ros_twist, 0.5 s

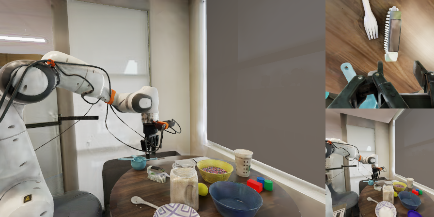R 454 178 121, 0 0 -100, -81 -59 0, 50. Camera 160 -561 407, 44 89 -6, 90 -45 -2

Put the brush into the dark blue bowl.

twist: {linear: {x: 0.010, y: -0.021, z: -0.004}, angular: {x: 0.01, y: 0.00, z: -0.08}}
gripper: {position: 0.050}
